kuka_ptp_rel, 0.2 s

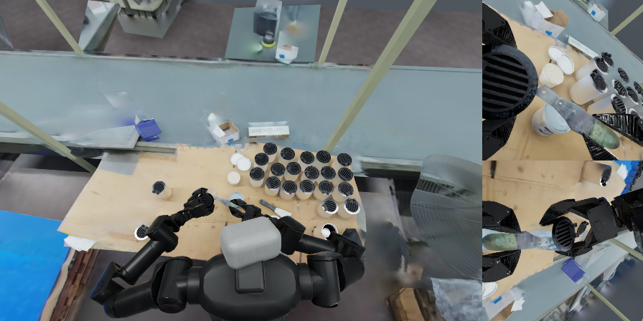R joints -15 -43 59 -146 7 49 11, 339 69 194, 53 71 -46, 81 -27 53, 24. L joints 24 60 -4 -138 5 30 -23, 395 178 144, 59 -52 -62, -81 -36 -47, 81. Camera 29 7 1345, 43 0 -90, -3 -100 -2

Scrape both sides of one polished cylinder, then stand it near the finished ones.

R: PTP_REL {A1 0.02, A2 0.08, A3 -0.05, A4 2.04, A5 -0.18, A6 -1.98, A7 -0.24}
R: GRIP(0.0)
L: GRIP(39.5)
